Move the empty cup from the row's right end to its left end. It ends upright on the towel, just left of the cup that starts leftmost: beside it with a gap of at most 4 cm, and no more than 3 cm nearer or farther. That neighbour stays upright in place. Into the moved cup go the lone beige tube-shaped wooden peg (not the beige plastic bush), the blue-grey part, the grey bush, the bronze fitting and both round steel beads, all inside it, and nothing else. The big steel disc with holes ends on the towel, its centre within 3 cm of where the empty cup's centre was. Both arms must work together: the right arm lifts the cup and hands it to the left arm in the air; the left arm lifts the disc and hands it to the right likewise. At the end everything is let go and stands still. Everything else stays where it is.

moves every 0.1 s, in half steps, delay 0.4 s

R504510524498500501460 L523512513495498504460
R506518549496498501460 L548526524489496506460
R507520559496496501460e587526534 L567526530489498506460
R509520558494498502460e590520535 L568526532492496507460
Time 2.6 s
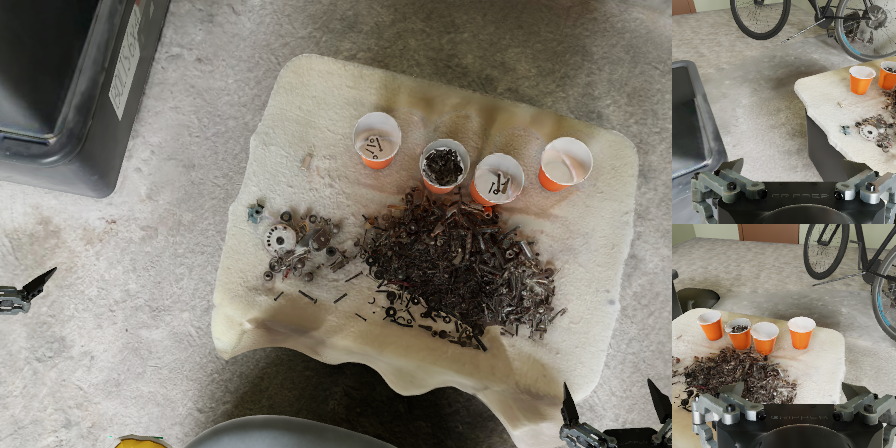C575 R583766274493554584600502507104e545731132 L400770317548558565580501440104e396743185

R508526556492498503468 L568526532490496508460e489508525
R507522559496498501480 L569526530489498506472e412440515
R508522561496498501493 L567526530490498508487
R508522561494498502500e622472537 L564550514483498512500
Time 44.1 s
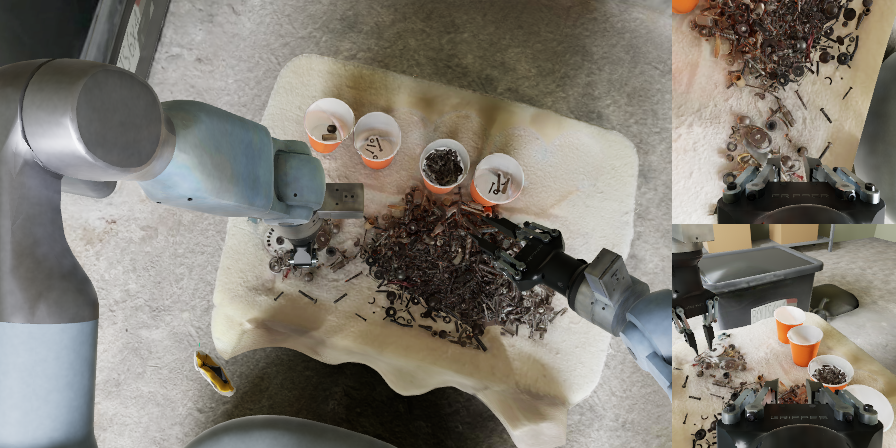C575 R548784327436553556566500575030e626693215 L490812319507600493499493400025e443657313

L504522499
L504518499
L502514499e491520503
L503512501e489518504
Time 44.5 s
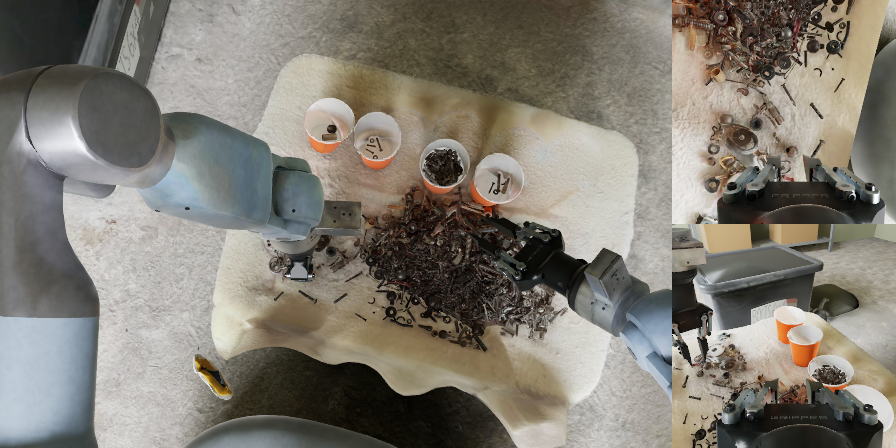C575 R548784327436553556566500575030e626693215 L489818316506600492497492400025e441663315

L504510501
L504510501
L503510501
L503506501
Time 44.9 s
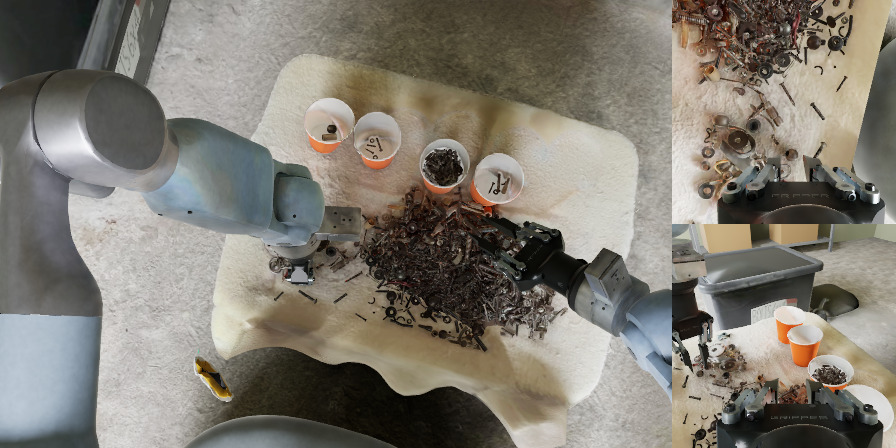C575 R548784327436553556566500575030e626693215 L489822315506600492497492400025e441667315

L503502503
L503500503
hold
hold
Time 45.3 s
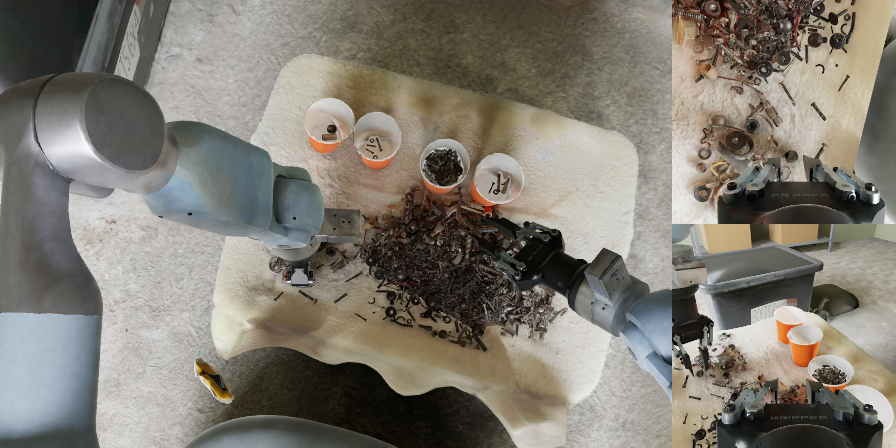C575 R548784327436553556566500575030e626693215 L489824315506600492498492400025e441669316

hold
L503500501500500500494
L502500499500500500494
L502500499500500500487
L502500499500500500488
L502500499500500500490
L500500500500500500492
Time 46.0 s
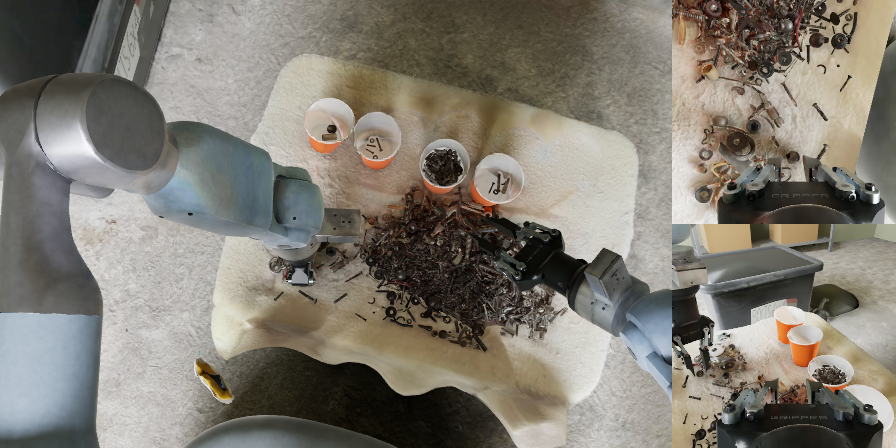C575 R548784327436553556566500575030e626693215 L489824315506600493497493400023e441669316

L500498500500500500495
L500498500500500500495
L500456506502486499504
L502412512506472500500
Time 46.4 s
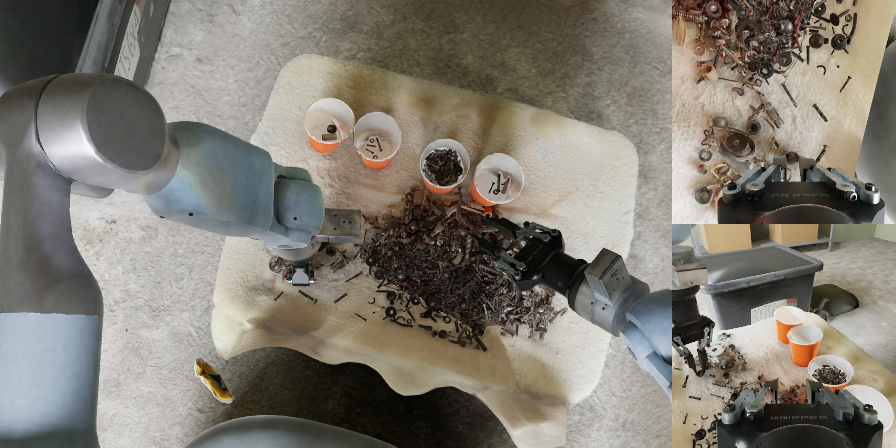C575 R548784327436553556566500575030e626693215 L490824315506600492497493400015e441669316

L511408551508468499500
L517430576506468498500
L515454590508470497500
L513466584508476499500e513476494
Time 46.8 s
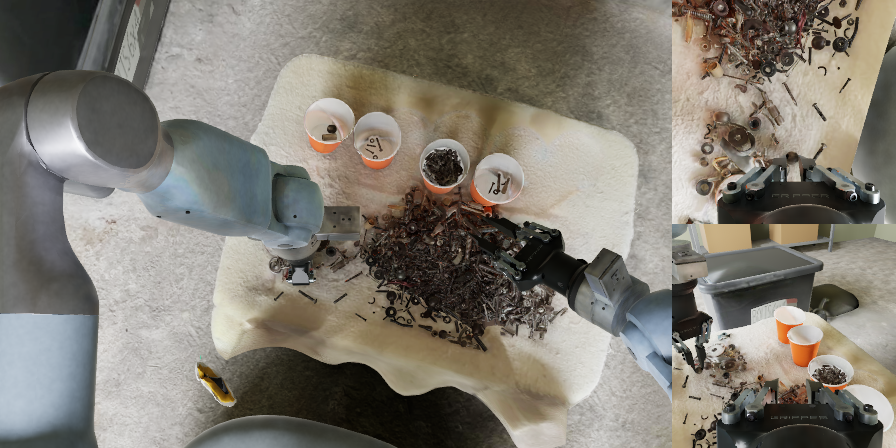C575 R548784327436553556566500575030e626693215 L489819316506600494505494400015e439667315

L512472574506478500500e526478496
L506482549504488501500
L502482550504488501500
L505480558503482501500
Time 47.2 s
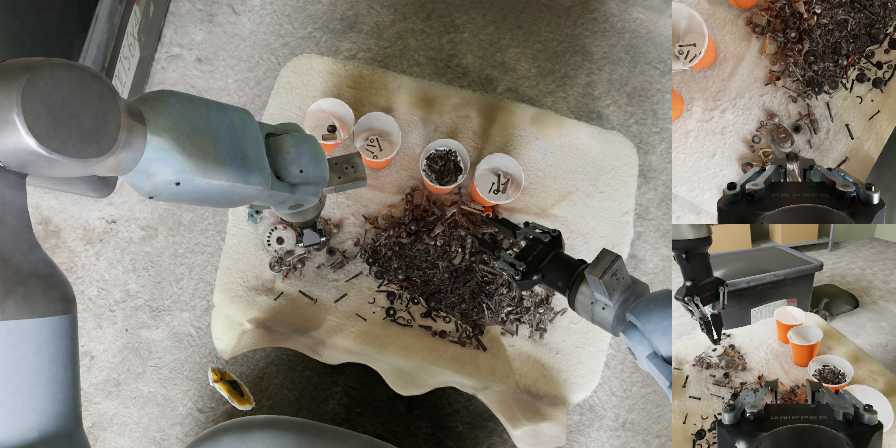C575 R548784327436553556566500575030e626693215 L492807329508600500526498403015e434659314

L510472575504478501500e524488496
L510482549504488499500e528486495
L504484549504488501500
L501484561504482501500
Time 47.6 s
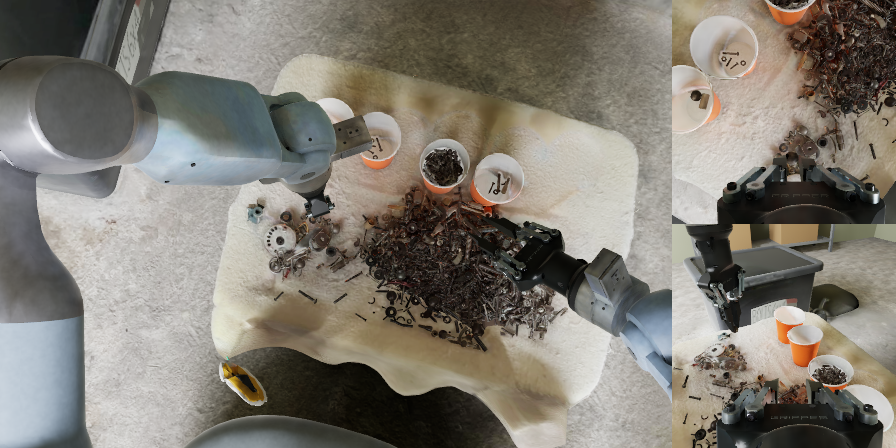C575 R548784327436553556566500575030e626693215 L493803340507600503537500407015e438656313

L509478577506480500500
L508486548504488499500
L510494549504486499500
L510500560503480501500e530520502
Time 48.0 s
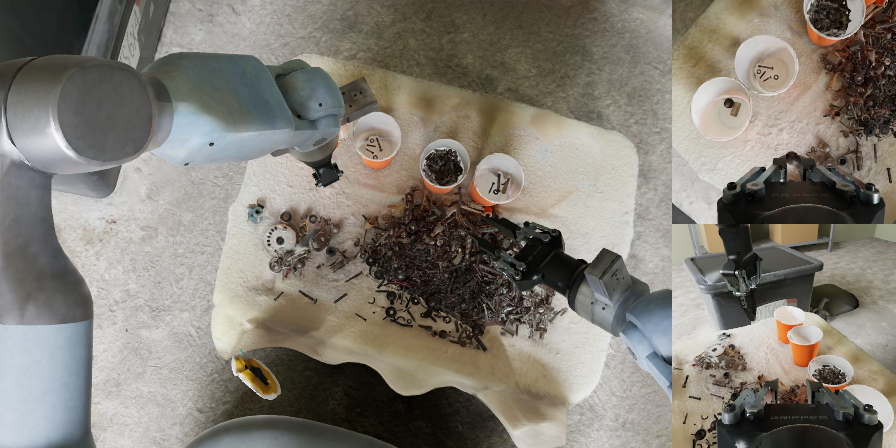C575 R548784327436553556566500575030e626693215 L495799351507600506547502412015e442655313

L511500577504478501500e535528505
L503526565504484501500
L496552546504490501500
L496562525503492501500
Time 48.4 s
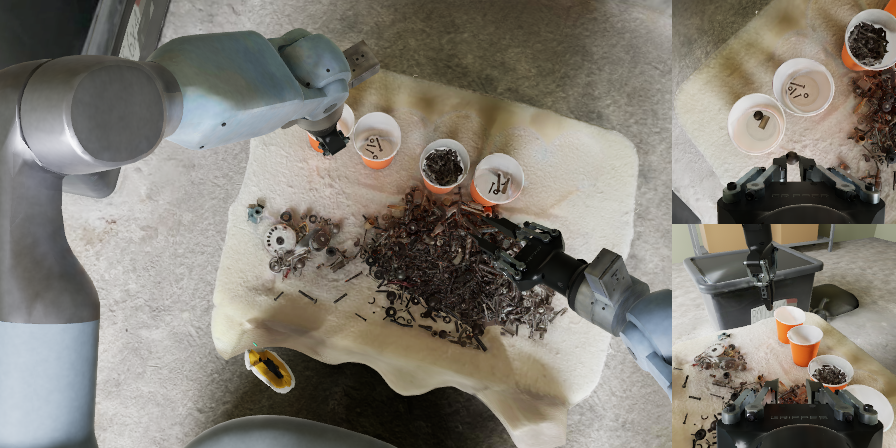C575 R548784327436553556566500575030e626693215 L497797362506599509557504418015e444658313

L496554514
L492544509
L492536503
L496528499
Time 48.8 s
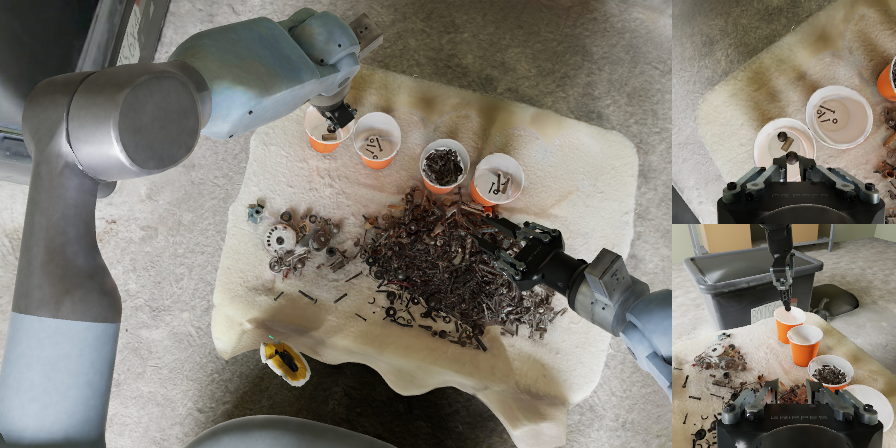C575 R548784327436553556566500575030e626693215 L498803372504599512565506424015e450666314

L498522501
L496518501
L496516501
L496514501
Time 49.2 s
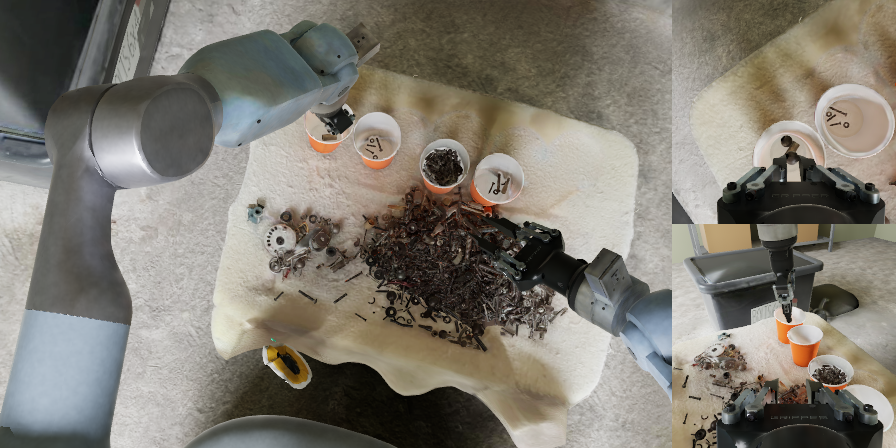C575 R548784327436553556566500575030e626693215 L497811374504599513566507425015e451673315

L498512501
L498512501
L497512499
L497508499
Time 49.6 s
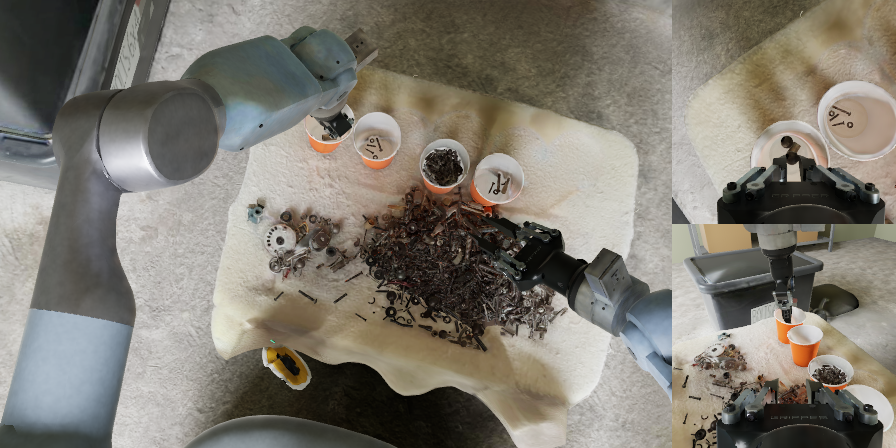C575 R548784327436553556566500575030e626693215 L497815374504599513566507425015e452676315

hold
hold
hold
hold
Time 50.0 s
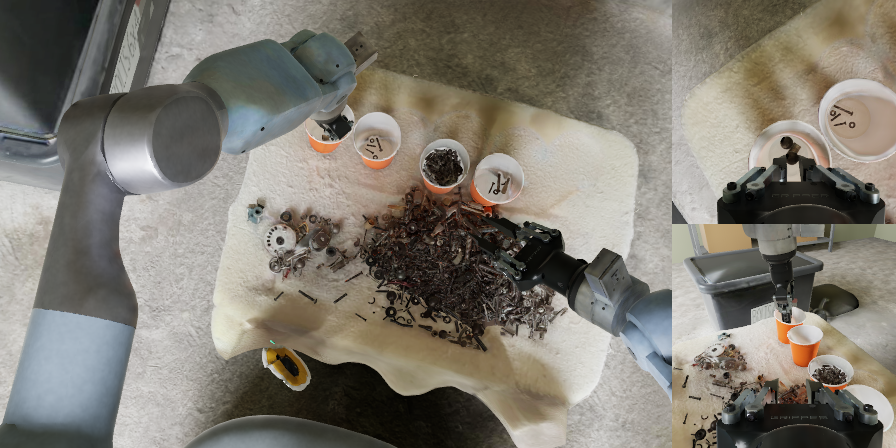C575 R548784327436553556566500575030e626693215 L497817374504599513566507425015e452678315

L500500500500500500514
L500500500500500500508
L500500500500500500505
hold
hold
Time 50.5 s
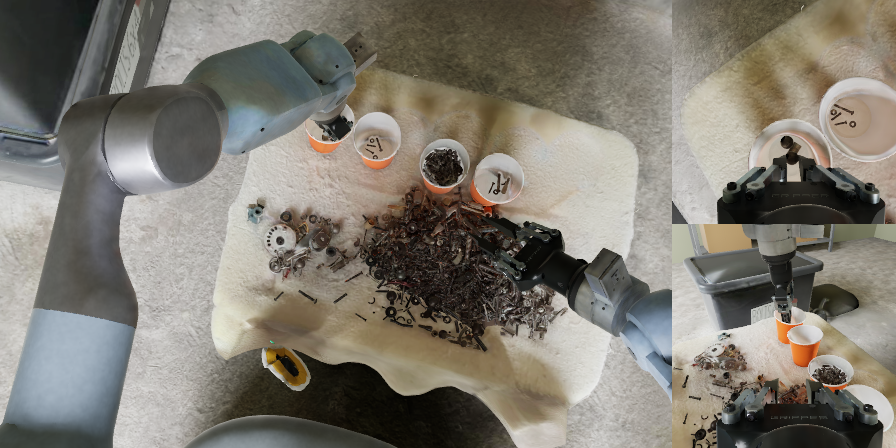C575 R548784327436553556566500575030e626693215 L497817374504599513566507425016e452678315

hold
L504458501
L508416499
L511396490499504498500
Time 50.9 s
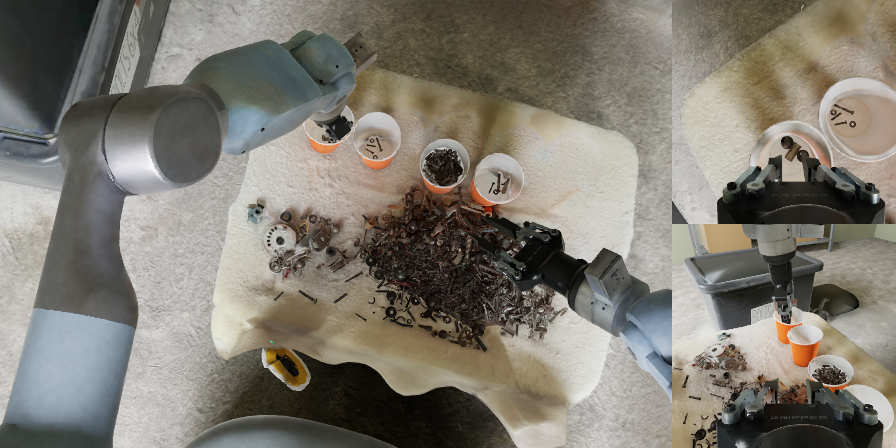C575 R548784327436553556566500575030e626693215 L497817374504599513566507425023e452677315

L511402475499506496500
L509444444497506497500e466440492
L508478430499506498500
L507498420497506497500
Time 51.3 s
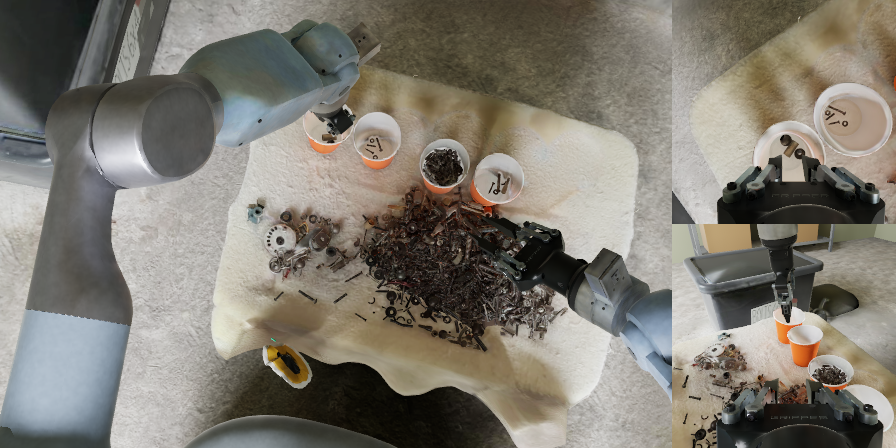C575 R548784327436553556566500575030e626693215 L498807373504599513566507425023e451670315

L507506420497506497500
L505510427497506499500
L506514424497506499500
L506520429497506499500
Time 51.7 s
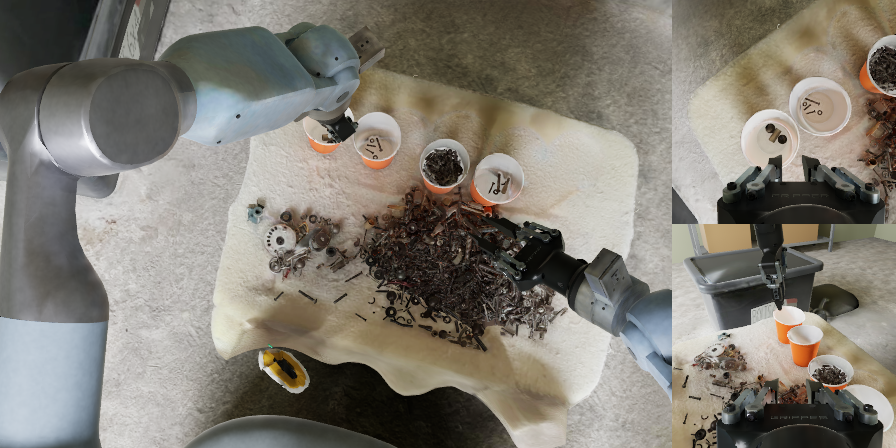C575 R548784327436553556566500575030e626693215 L499798364506599512563506422023e446659313

L503526427
L504528431497504499500e483516506
L505528427497506499500e479522507
L505530427497506497500
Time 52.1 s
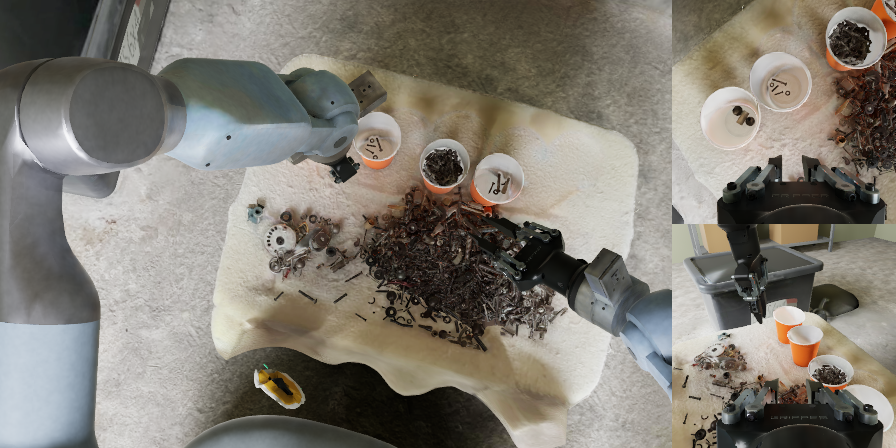C575 R548784327436553556566500575030e626693215 L500800350508599511560504420023e443656313

L507528426497506497500
L502534432
L504540435497504499500e486544509
L505540439497506499500e482550510
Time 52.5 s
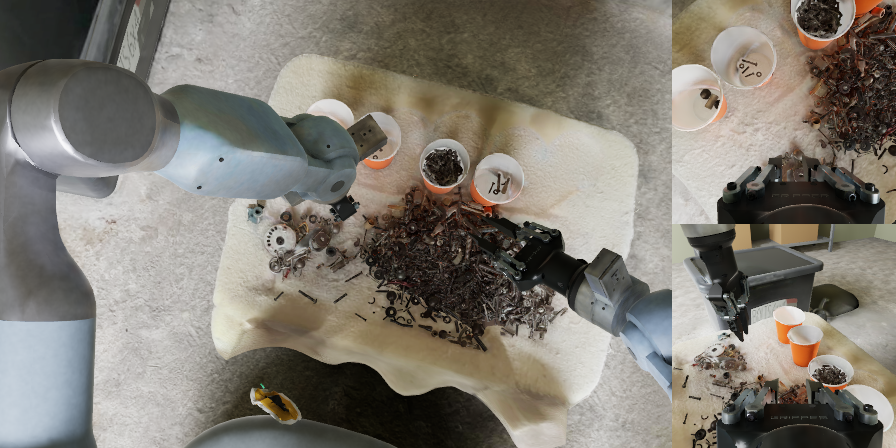C575 R548784327436553556566500575030e626693215 L501806337509599510557503418023e441659314

L504524461
L504524480
L503530495
L501534496e491542505
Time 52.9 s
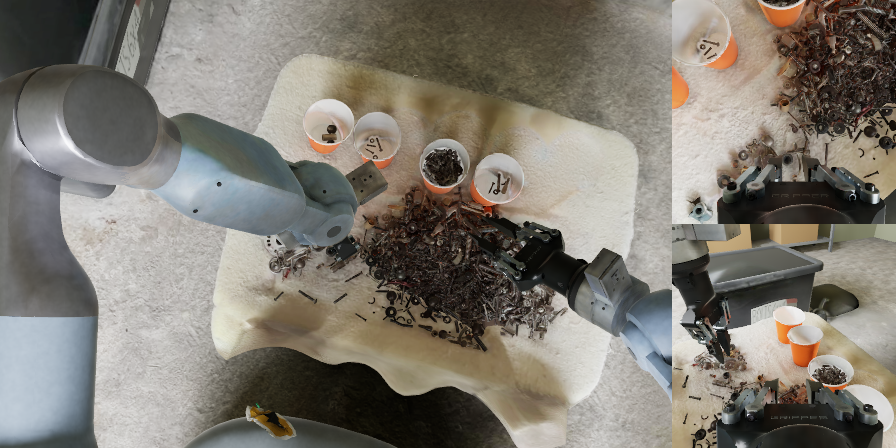C575 R548784327436553556566500575030e626693215 L502813325510599510554502416023e441664315

L499528498e486538503
L501520497
L502514499
L501512502
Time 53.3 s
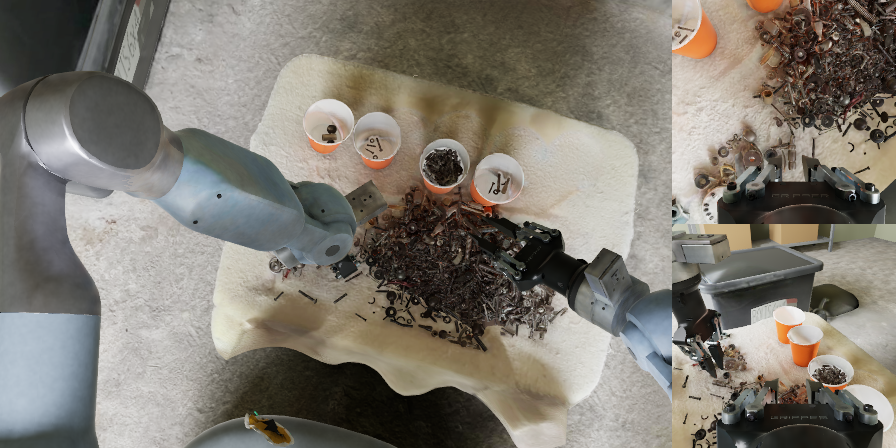C575 R548784327436553556566500575030e626693215 L502818321511599509553501416023e440670316

L501512502
L502512499e490520501
L501510497e487522500
L501510497
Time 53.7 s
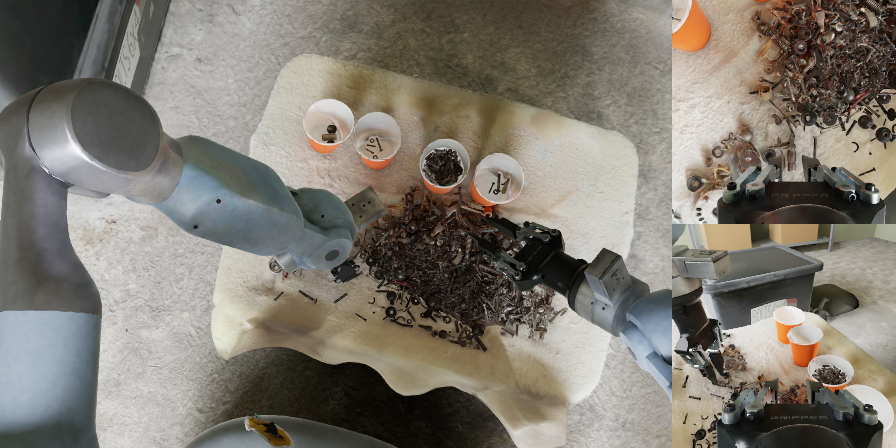C575 R548784327436553556566500575030e626693215 L502822321511599508554501416023e439676316

L501506502
hold
hold
hold
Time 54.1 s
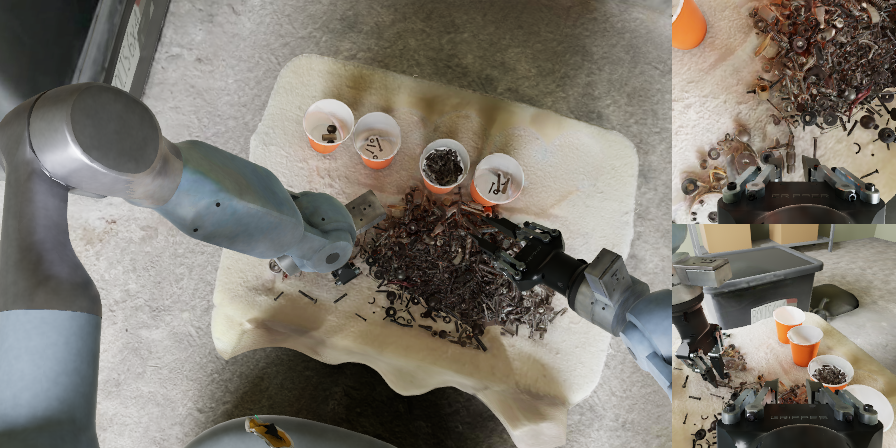C575 R548784327436553556566500575030e626693215 L502825320511599508554501416023e438679316

hold
L500498500500500500494
L500498500500500500494
L500500500500500500489
L500500500500500500490
L500500500500500500491
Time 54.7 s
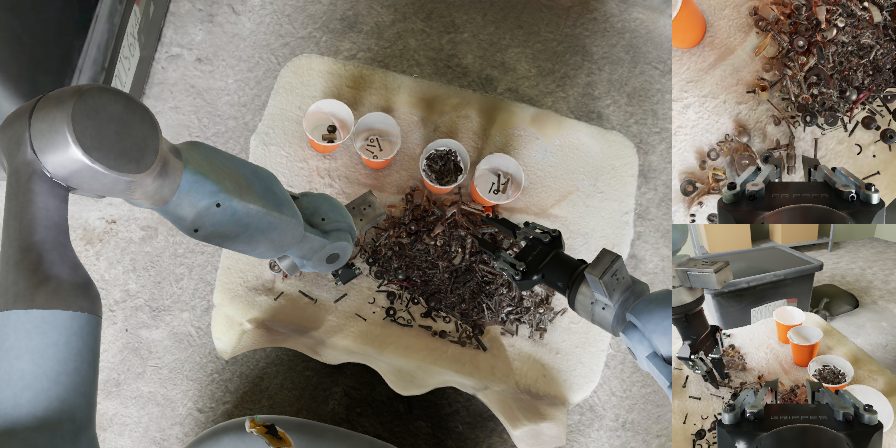C575 R548784327436553556566500575030e626693215 L502825320511599509554501416022e438679316

L500500500500500500494
L500500500500500500495
L500500500500500500495
L499452509501496502504
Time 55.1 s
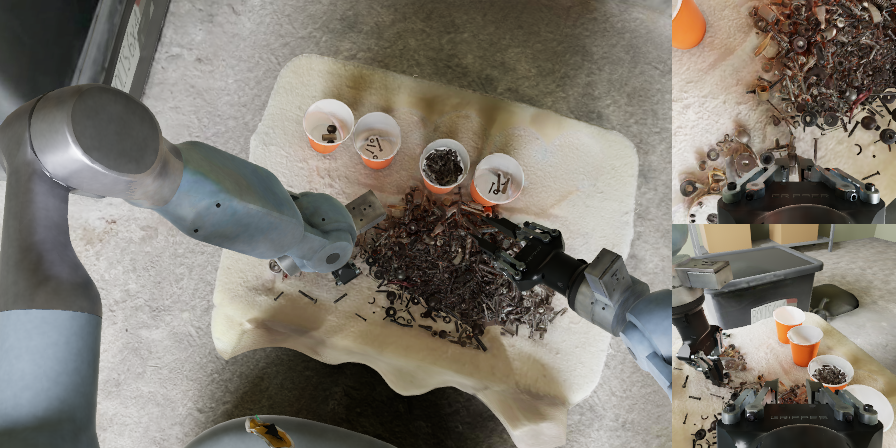C575 R548784327436553556566500575030e626693215 L502825320511599509554501416011e438679316

L497406516501492502500
L502400556503492501500
L499422585503494501500
L497446592504494501500
L494458584504494501500
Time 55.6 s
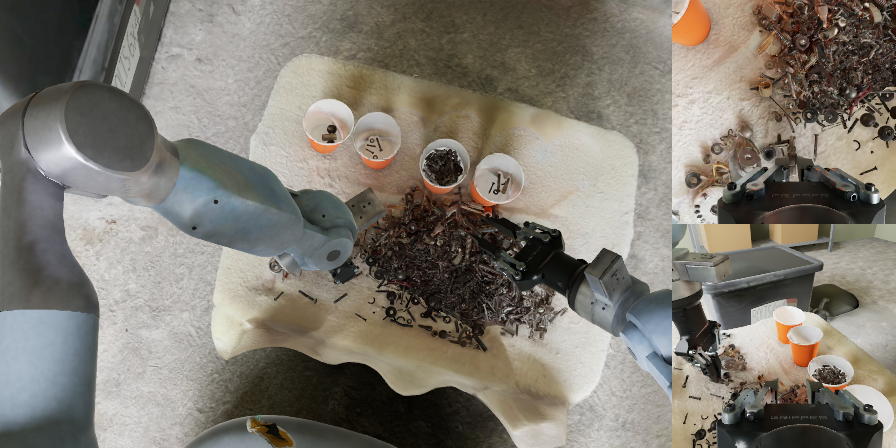C575 R548784327436553556566500575030e626693215 L501820321509599508556502417011e437676316

L495466573503494501500
L497476554
L499476553502496499500e524472496
L496474558500496500500e530468494
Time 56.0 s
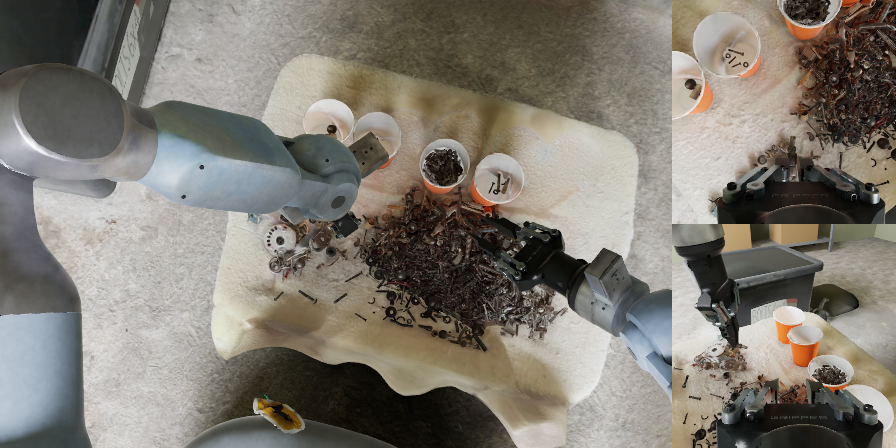C575 R548784327436553556566500575030e626693215 L501806335508599510559503419011e433666315

L491466581503494503500
L491478556
L497486554503496501500
L495492561e532496500
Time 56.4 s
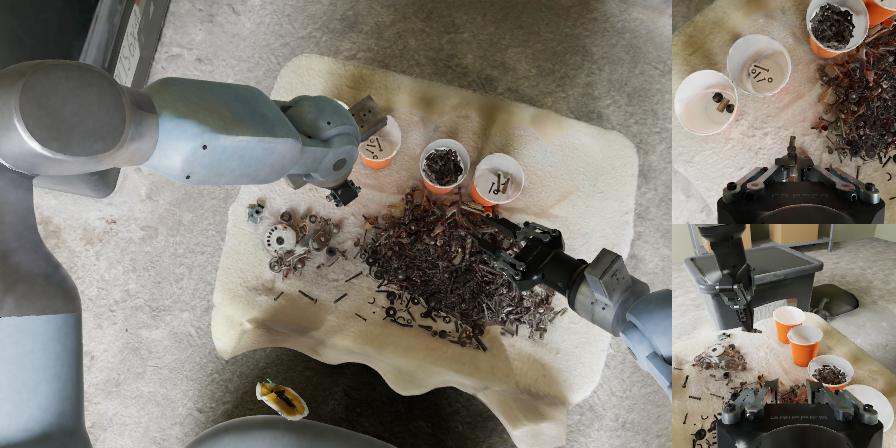C575 R548784327436553556566500575030e626693215 L501802345508599510561503421011e435663315

L493490578503494501500e540500499
L490492558503496503500
L491518549503496501500
L491546543
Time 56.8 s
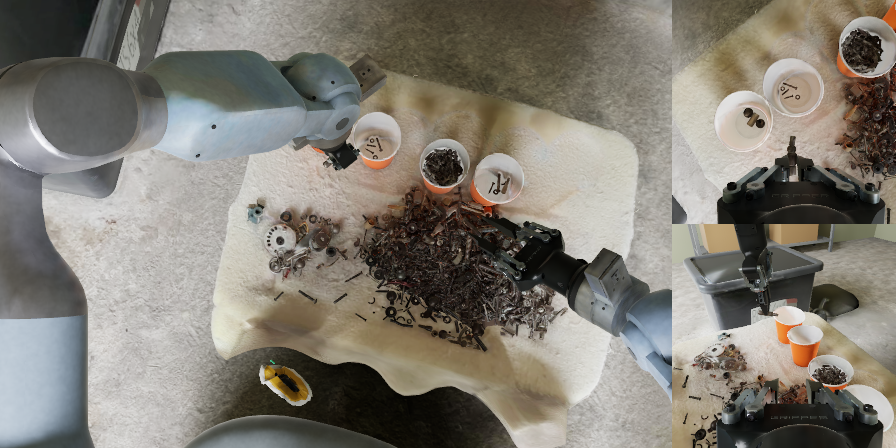C575 R548784327436553556566500575030e626693215 L500798357506599511563504423011e438661314

L487554544501496502500e536550507
L492530528e532524502
L496528512
L495534504
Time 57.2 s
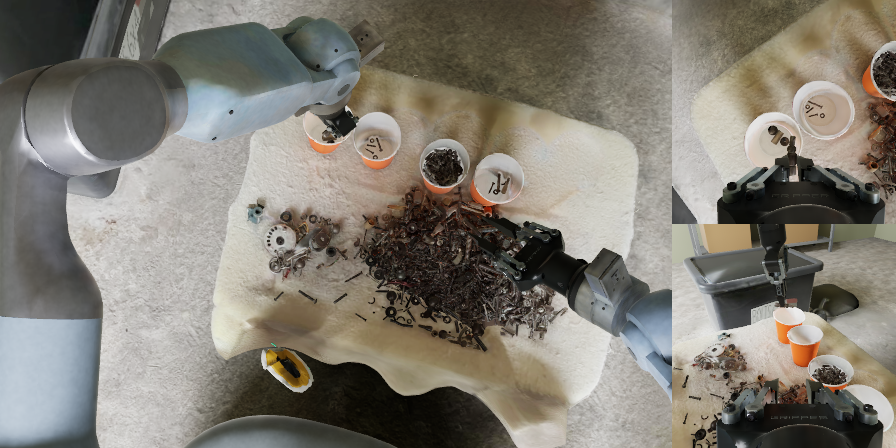C575 R548784327436553556566500575030e626693215 L499799368506599512565506424011e444663314

L495540497
L497532499
L498524501
L498520501
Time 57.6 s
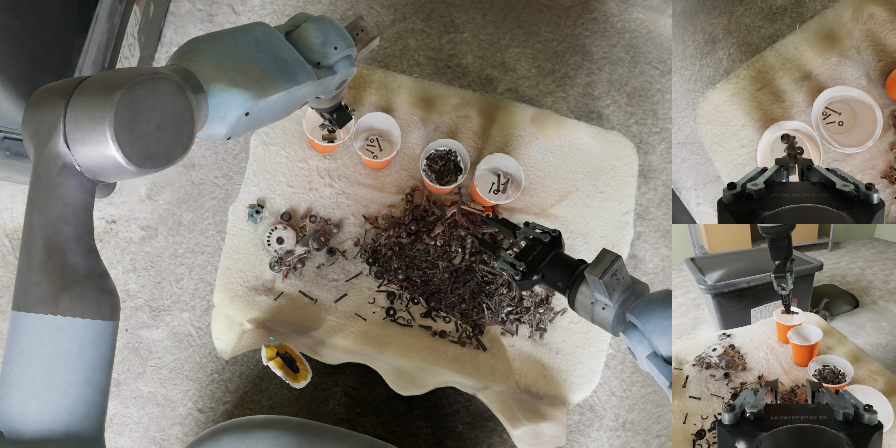C575 R548784327436553556566500575030e626693215 L497806373505599513566506425011e448669315

L500516500
L500512500
L500512500
L500512500
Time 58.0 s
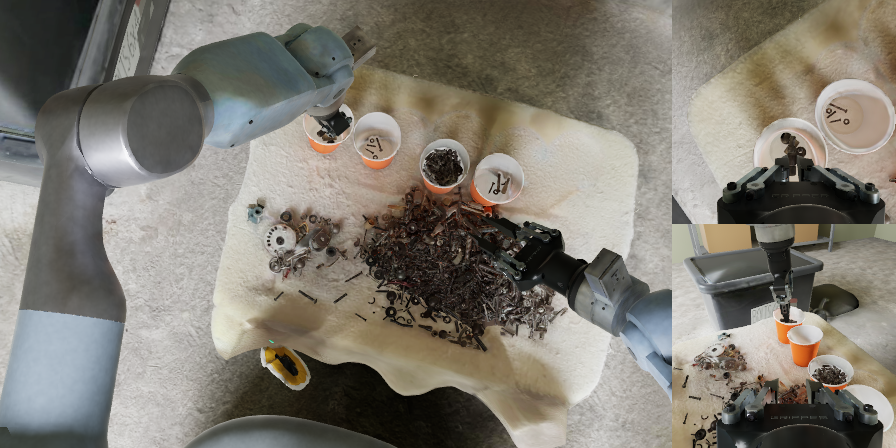C575 R548784327436553556566500575030e626693215 L496812373505599513566506425011e449674316

L499512498
L500510500
L500506500
hold
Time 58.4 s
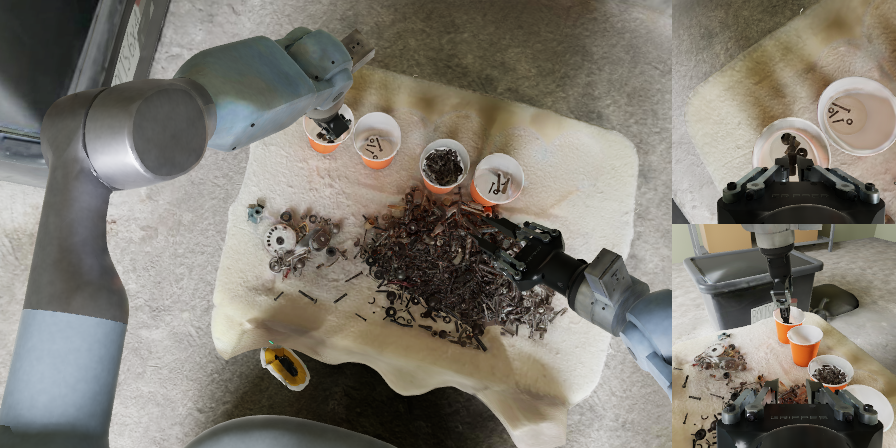C575 R548784327436553556566500575030e626693215 L496814373505599513566506425011e449676316

hold
hold
L500500500500500500515
L500500500500500500515
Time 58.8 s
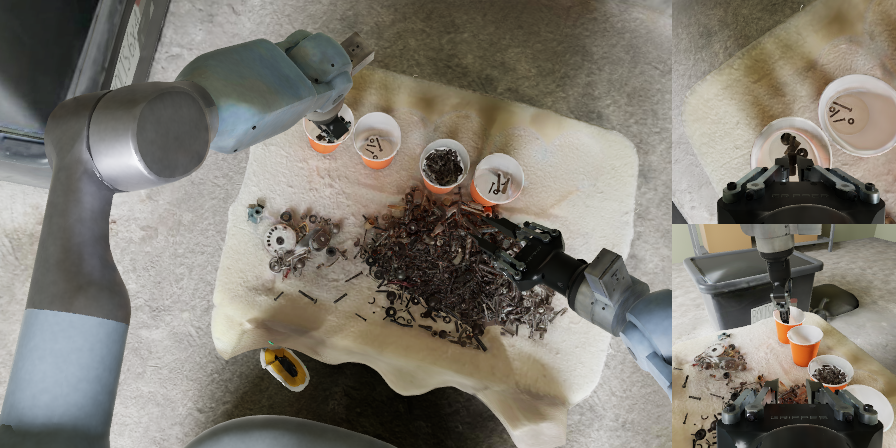C575 R548784327436553556566500575030e626693215 L496816373505599513566506425011e450677316

L500500500500500500512
hold
hold
hold
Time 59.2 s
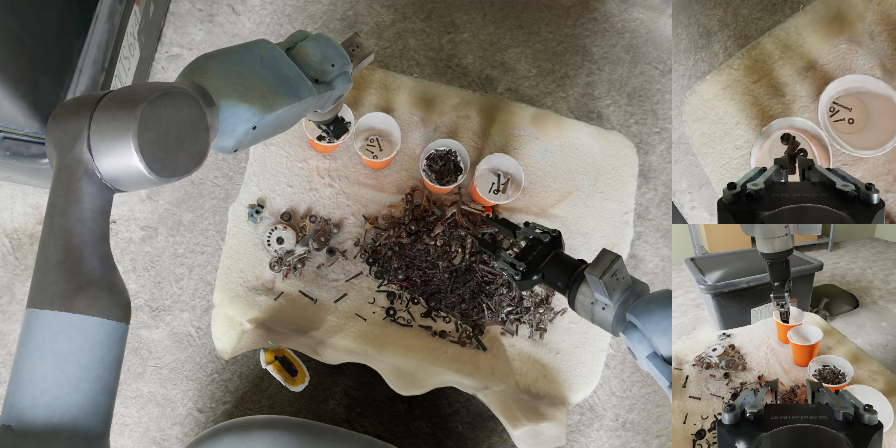C575 R548784327436553556566500575030e626693215 L496816373505599513566506425017e450677316

hold
L504456499
L508412497500498500500
L503400495501484497500
L493416485501470496500
L472456461499466496500
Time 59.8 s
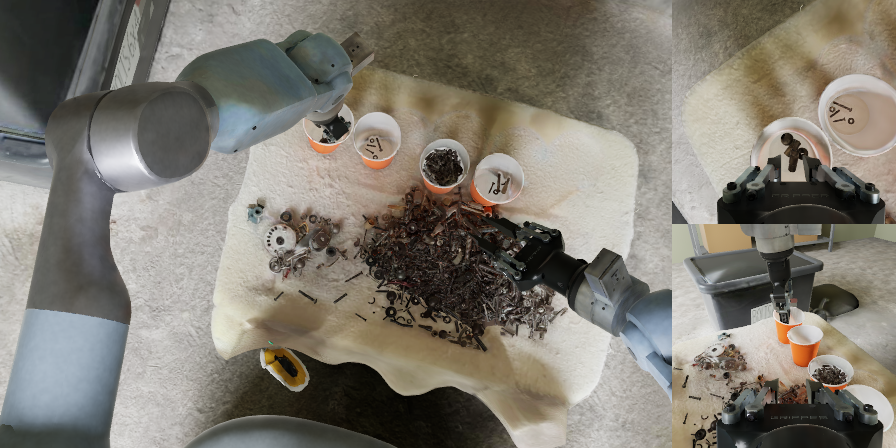C575 R548784327436553556566500575030e626693215 L496815373504599512566506425024e449676315

L459480448499468496500
L468496456497480499500
L468502456499482498500
L459504453501474497500e434498497
